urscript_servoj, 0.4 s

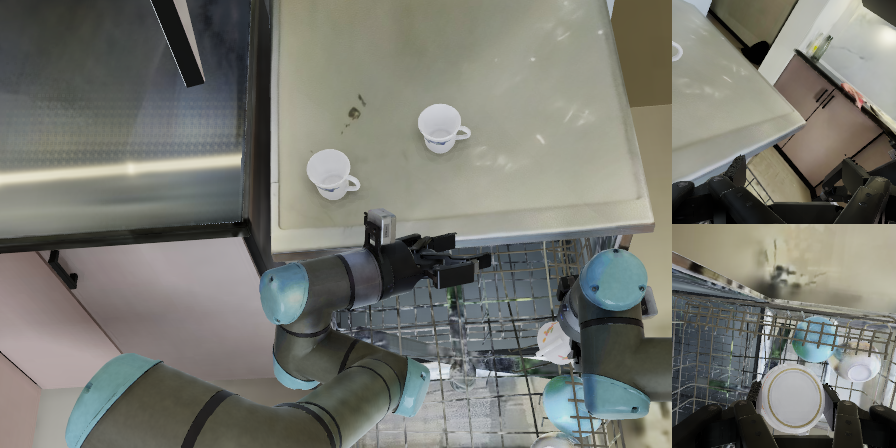R joints 86 -71 117 -147 -86 -100, 559 -184 -667, 17 6 -98, -98 -13 -18, 55. L joints 64 -49 103 -206 -127 163, 653 -45 -547, 36 -85 -37, -66 -52 55, 87. Camera -1 10 713, 49 10 -87, -1 -99 -12
servoj([1.5091, -1.2355, 2.0506, -2.5681, -1.4984, -1.7473]) # right
rq_move(94) # right
servoj([1.1122, -0.8610, 1.8008, -3.5915, -2.2233, 2.8426]) # left
rq_move(1) # left

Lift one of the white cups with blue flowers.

servoj([1.6683, -0.9761, 1.8728, -2.4253, -1.8852, -1.4186]) # right
rq_move(211) # right
servoj([1.1628, -0.8703, 1.6429, -3.2938, -2.2079, 2.2881]) # left
